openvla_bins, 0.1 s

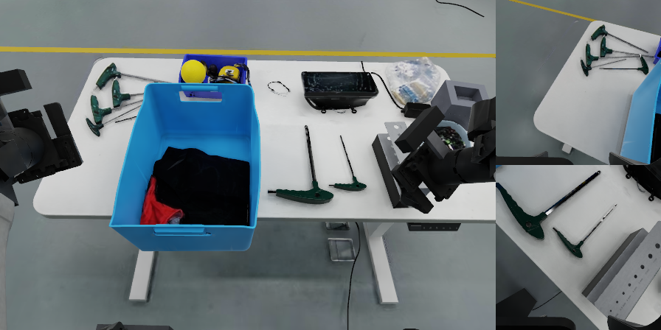R 342 50 640, -26 11 96, 71 -65 27, 72. L -338 -3 544, -30 -21 93, 92 -31 23, 72. Camera 685, 2 -58 -82

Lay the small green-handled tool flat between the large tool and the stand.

137 132 119 135 143 146 254 128 128 128 128 128 128 254
